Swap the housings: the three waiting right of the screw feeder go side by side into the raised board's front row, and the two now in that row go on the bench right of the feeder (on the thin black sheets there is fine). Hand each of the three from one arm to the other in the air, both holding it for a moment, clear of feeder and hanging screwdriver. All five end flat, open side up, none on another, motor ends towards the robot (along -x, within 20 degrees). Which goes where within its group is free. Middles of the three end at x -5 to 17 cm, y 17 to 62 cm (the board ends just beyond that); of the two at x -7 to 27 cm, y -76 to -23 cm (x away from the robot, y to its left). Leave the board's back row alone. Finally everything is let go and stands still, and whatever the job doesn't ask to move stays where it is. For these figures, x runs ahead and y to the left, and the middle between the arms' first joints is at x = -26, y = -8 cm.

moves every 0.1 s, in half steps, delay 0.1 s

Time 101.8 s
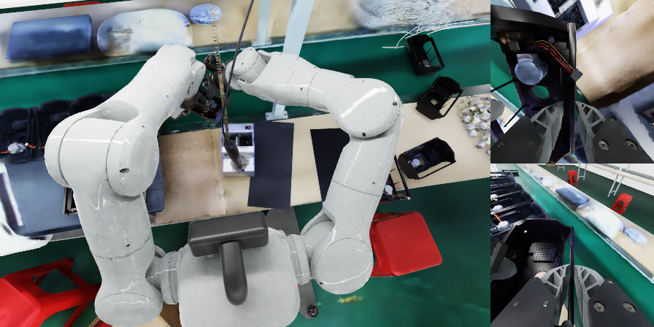C571 R460680387438568539547492588020e555604314 L448685363487598517452509413017e448583283

hold
R512488492
R526478483 Le483500503
R546462473502502500500 Le481500502
R560456463 L504500499
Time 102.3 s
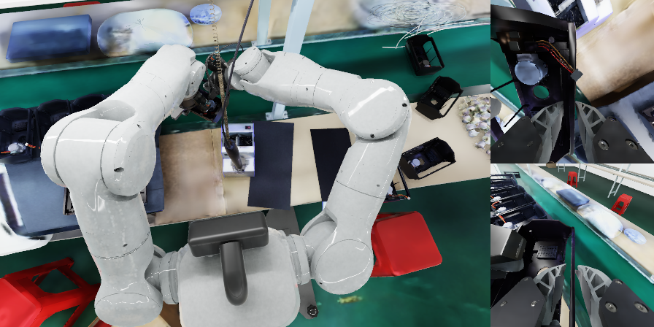C571 R464676384438568540547492588021e559602311 L448685363487598517452509413017e446582282

R553460468 L483496484498508502490
R541468478 L464494468497518504490
R523484486500500498540 L427490447497526504490
R509496496500502498540 L404488428495532505490
R502504498500500498540 L383488422495530505490
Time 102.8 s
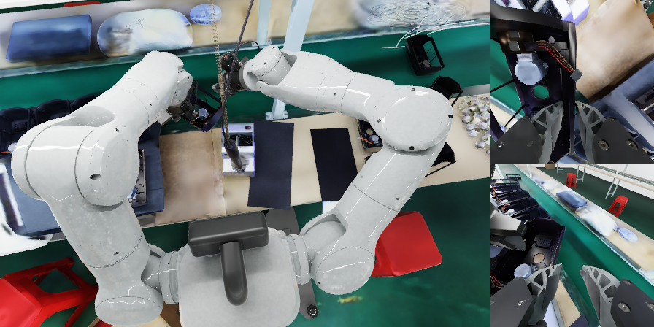C571 R472669379438567541548491587054e568598305 L435684353487598516435504424017e439578276

R503504496498500500524 L381490423495528503490e419472435
R503504496498500500512 L376492426498526502490e411480435
R502504498 L379494433500524500490
L376494437500522500490
L377494441500520500490
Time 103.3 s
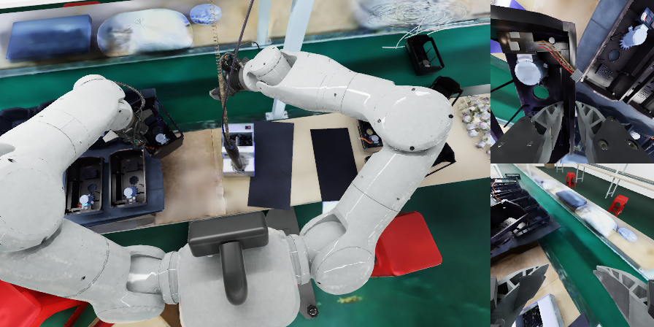C571 R473669379438567541548491587078e569598305 L404682335489598517418500443017e419574259

L376496445502518498490
L374496448504516499490
L373496450504516499490
L373494454504516499490
L370494456506516499490
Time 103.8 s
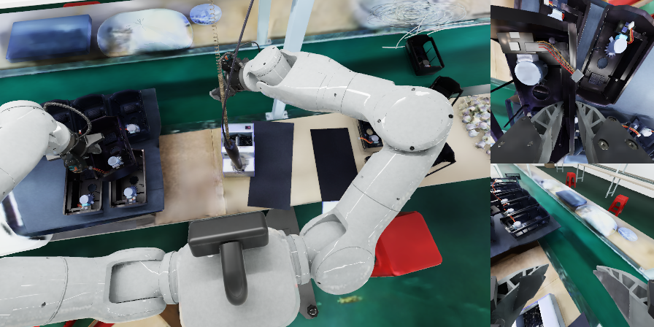C571 R473669379438568540548492587078e569598305 L371682319492598517409500459017e398581241

L370494458506516499490e440556441
L370492458506516499490e454554456
L364492455506514501490
L368496455506514499490
L368496457506516499490e484518527
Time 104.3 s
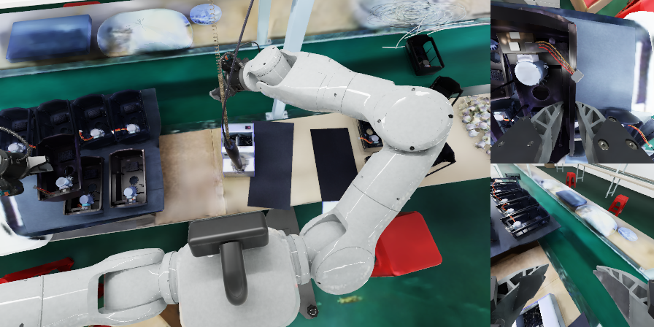C571 R473669379438568540548492587078e569598305 L339681305497598520403502475017e384595231

L370510456504516501490e487512553
L369530443497514505490
L414572462500508502490
L453598482500504502490
L486600497
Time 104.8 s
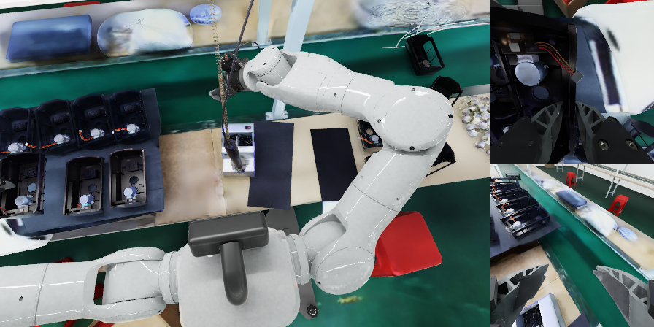C571 R473669379438568540548492587078e569598305 L315692296499597522401503484017e378604237

L496586501
L499560504
L501540504
L501520506502504500518
L499510504502502502518
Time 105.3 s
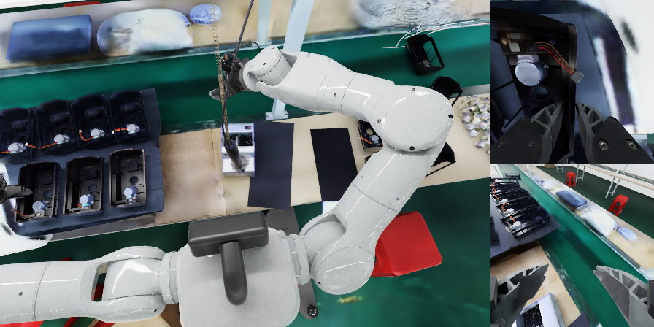C571 R473669379438568540548492587078e569598305 L315705296499598522401503485019e374611238

L497504504502502502514
L502504502
L502504502
L500504502
L502504502
